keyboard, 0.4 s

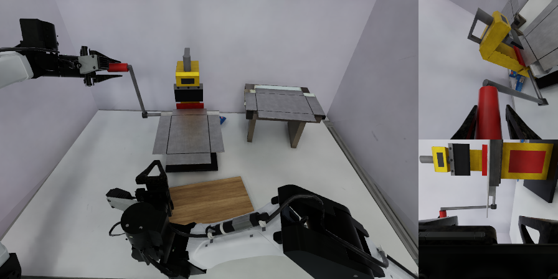R -123 423 339, -6 1 100, 2 100 -1, 84. L -274 259 611, 84 25 48, 2 87 -49, 36. Camera 589, 1 66 75, 100 -1 0

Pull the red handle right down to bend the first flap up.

L> i1 x36
